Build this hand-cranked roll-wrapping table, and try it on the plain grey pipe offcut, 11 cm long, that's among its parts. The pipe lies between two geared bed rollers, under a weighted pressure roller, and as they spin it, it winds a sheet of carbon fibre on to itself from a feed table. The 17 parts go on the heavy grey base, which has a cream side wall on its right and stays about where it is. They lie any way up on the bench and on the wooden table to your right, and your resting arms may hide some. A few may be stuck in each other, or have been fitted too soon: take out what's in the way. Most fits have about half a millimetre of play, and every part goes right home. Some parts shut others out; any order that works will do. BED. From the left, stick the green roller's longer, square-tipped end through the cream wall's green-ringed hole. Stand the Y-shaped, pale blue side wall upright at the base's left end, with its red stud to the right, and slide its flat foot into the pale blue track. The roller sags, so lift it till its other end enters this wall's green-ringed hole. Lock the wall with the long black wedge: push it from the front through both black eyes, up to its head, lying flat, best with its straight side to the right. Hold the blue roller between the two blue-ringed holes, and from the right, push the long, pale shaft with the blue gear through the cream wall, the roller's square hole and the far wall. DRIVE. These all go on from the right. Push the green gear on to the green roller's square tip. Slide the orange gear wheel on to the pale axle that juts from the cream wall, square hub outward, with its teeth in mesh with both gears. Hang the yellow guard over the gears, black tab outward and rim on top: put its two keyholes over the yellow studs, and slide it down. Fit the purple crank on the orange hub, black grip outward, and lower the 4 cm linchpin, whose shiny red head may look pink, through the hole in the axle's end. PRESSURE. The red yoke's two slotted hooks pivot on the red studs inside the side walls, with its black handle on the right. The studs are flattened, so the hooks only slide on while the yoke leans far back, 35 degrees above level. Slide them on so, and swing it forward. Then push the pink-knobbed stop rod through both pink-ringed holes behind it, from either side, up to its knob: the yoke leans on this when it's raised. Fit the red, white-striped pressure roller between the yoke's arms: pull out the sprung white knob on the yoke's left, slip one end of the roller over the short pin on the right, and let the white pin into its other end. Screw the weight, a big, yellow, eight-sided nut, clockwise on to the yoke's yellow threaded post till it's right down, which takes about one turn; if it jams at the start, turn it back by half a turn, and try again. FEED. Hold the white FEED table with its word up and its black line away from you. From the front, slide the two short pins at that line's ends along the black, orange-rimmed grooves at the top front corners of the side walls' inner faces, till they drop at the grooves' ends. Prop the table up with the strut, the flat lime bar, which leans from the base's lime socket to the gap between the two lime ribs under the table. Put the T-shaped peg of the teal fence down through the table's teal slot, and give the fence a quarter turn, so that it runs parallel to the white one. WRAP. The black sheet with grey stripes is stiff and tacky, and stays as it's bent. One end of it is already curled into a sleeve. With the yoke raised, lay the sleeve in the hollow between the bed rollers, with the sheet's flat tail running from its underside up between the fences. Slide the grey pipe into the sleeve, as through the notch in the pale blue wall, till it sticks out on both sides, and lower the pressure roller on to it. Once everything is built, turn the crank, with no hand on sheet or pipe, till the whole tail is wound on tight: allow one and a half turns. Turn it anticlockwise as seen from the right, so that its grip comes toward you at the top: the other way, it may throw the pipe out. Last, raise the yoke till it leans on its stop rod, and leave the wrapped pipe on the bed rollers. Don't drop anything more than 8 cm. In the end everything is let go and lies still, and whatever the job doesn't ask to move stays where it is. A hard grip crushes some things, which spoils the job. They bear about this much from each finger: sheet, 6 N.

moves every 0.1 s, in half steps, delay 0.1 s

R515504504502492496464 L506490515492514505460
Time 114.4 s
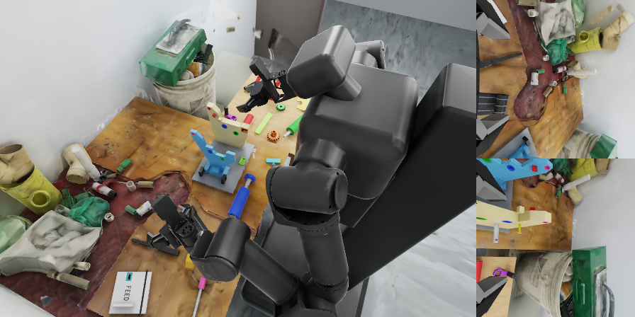C554 R503699458421557522529503596107e615694424 L448703337441560554567499574107e551688280

R529508509505484489464 L513482531485526510460
R540510516507482487472 L516478538481532512460
R538508514507482487491 L519480540481534512460
R540512516507482487500e548462567 L519478540479534512462
R538512514507482487500e552454569 L519480540479534512475
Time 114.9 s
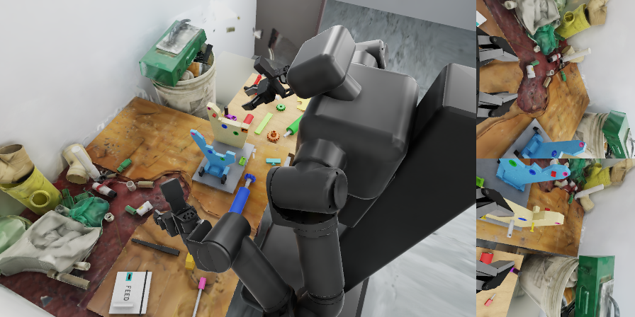C554 R511701459423563510512498599071e623689435 L452698345450564559583516553039e542681270

R541516522508484485500 L517478540481534512490
R538516516506482485500 L516478538481532512500
R540518514506482485500 L514476539481532512500
R540520514506484485500 L516476538481534512500
R538522514506484483500 L516478538481534512500
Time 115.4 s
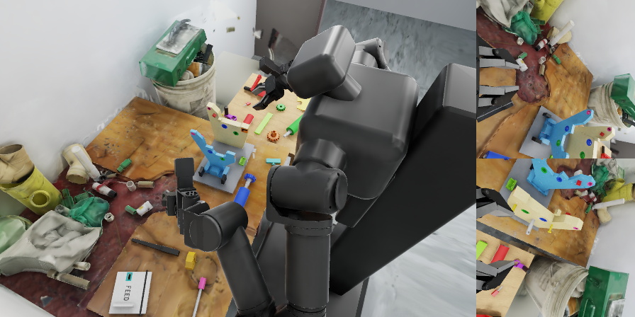C554 R521705463431572503496492600071e634676449 L456693355461569561592532522029e526670261

R538522514506484483500e532432555 L516478538481532512500
R536522514506484483500e530428553 L514480539481532514500
R540526516506484483500 L516484538481534514500
R538526512504482483500 L516488538481534512500
R538528512506484481500 L514490537481532512500e421430511
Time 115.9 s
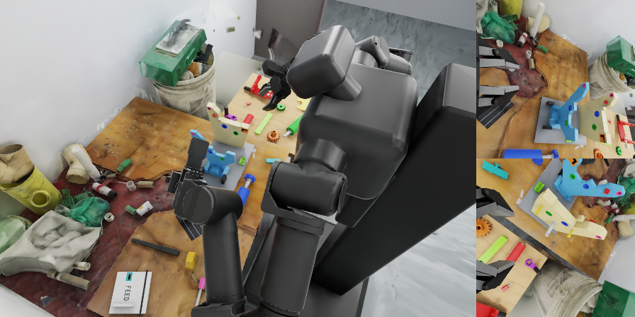C554 R530710466441581497479489597071e640661460 L461688365471576559589543488029e507657260

R536528512506486481500 L512490537481532512500e428442518
R535526508504484483500 L510490535481532514500
R535526510504484483500 L512494537481532514500
R537526510506486481500 L514498539481532512500
R535524510506486481500 L515500543483532510500
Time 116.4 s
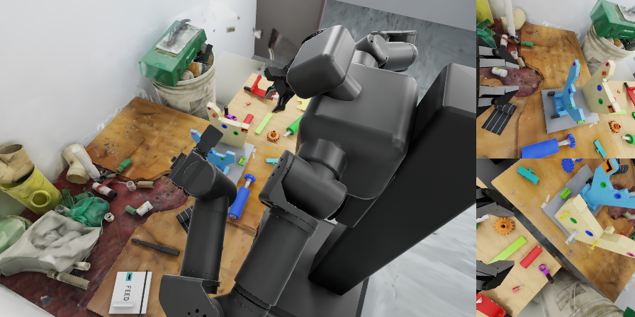C554 R538717468455589494464488593071e641650467 L464687374479583552576547456029e492650266

R533524510506486481500 L515502541483532512500
R533524510506486479500 L514506539481532512500
R533524510504486479500 L514510539481532512500
R534524512504486481500 L513512541483532512500
R533524510506486481500 L514514539483532510500
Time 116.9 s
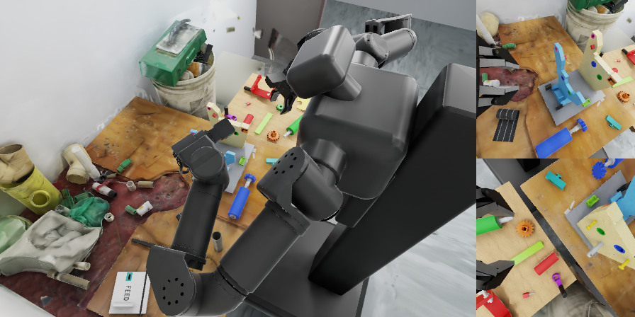C554 R547722471472596493451491587071e637642475 L468689384483589543554545429029e483652278

R533526508506488479500 L514516539481532512500
R533526508506488479500 L512516539481532512500
R533528510506488479500 L514520539483532512500
R535530508506488479500 L510522539483530512500
R533530510506490479500 L514526539481532512500
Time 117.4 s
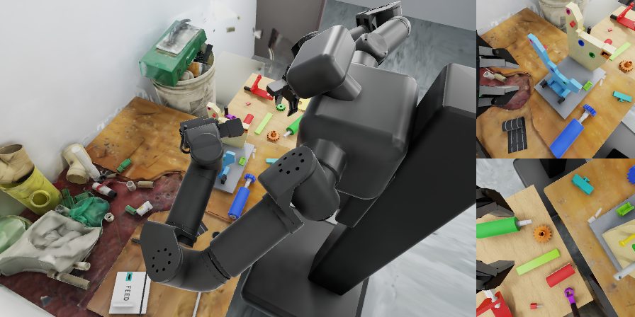C554 R554729474489599497441496580071e630636482 L472694393485593532526535410029e476654292

R533532508506490479500 L512526539481532512500
R531532511506490479500 L512526537481532512500
R531532511506490479500 L512526537481530512500
R530532513508490479500 L512526537481530512500
R530532513508490479500 L512526539481532512500
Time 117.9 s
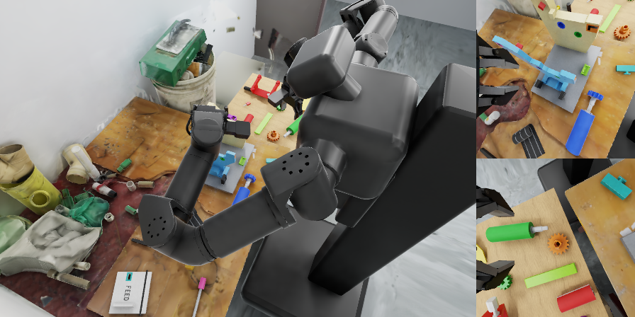C554 R563737475508600501434504575071e617631489 L476701402483596521495520402029e471653306

R526528515508490481500 L510522535483530512500
R523524511506492483500 L509520529487524510500e486472554
R519520508504492485500 L507516523489518507500e487470544
R511512505501496492500 L501508512492510505500
R508510503501498494500e484504502 L501506512494510505500
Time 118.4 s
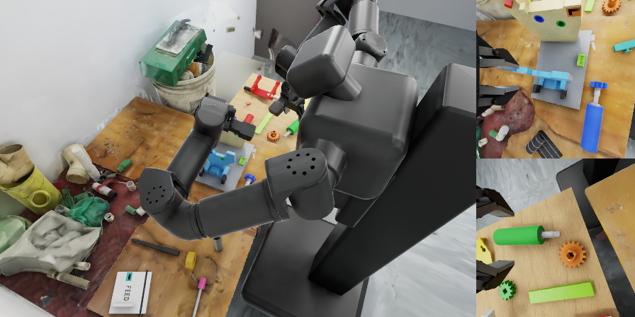C554 R568743478520598507430509571071e600626495 L479705409479597514475509404029e468649319

R510512503501496494500 L503508512492510505500
R510512503501496494500 L503508512494510505500
R508510503501498494500 L501508510496508502500e494476521
R506508503504498496500 L501506510496508502500e492472521
R506508503504496496500 L499504510494508505500
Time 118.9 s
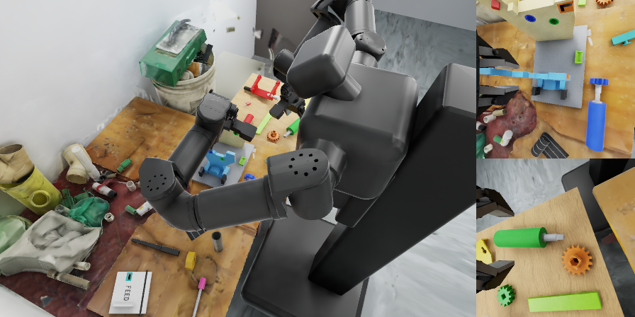C554 R570745478524597509429512570071e596626495 L480707412477597511467503406029e468647323

R508508503501498494500 L503506510494508505500
R504506504 L503504508496506502500
hold
hold
hold
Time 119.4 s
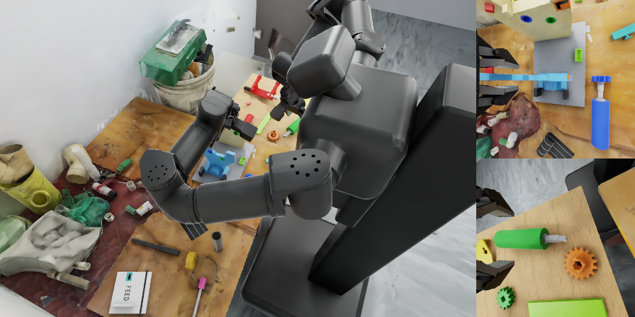C554 R571746479527596509429513569071e593628495 L480708413476597510463500407029e468645327

hold
R506518501509498509495 L492524503
R512534503518498518495 L485546506498498500500
R524526495511500509500 L488538501
R520526496504500504500 L494528503
R508530503505500506500 L494526503
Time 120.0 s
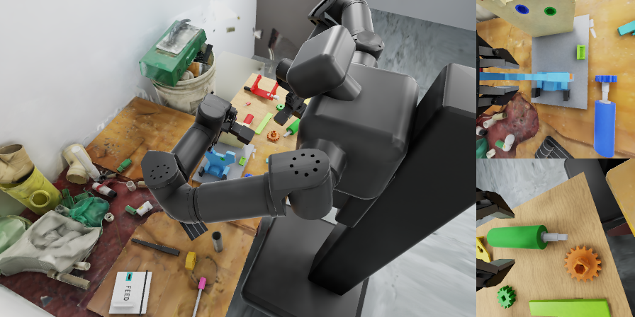C554 R572752480517597519428499569067e594631495 L477714414476597509464500407029e468647328

R512530503504500504500 L496528500
R510524503 L496522500
R508520503502500502500 L496516502
R504516504 L498512502
R504514502 L500510500
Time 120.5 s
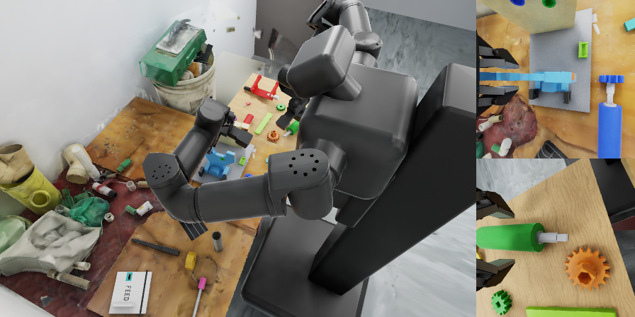C554 R574758480515597522428496569067e593634495 L476719414476597509464499407029e469649328

R502512502 L500510500
R502510504 L498510500
R504510502 L498510502
R502510502 L498508502
R500506502 L500504500
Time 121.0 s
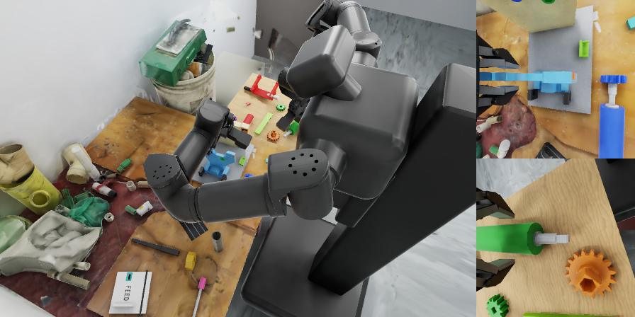C554 R575761481515597522428496569067e592635495 L476721414476597509464499407029e469649329

hold
hold
hold
R500500500500500500460 L502502500500500498472
R500500500500500500460 L502502500500500498472
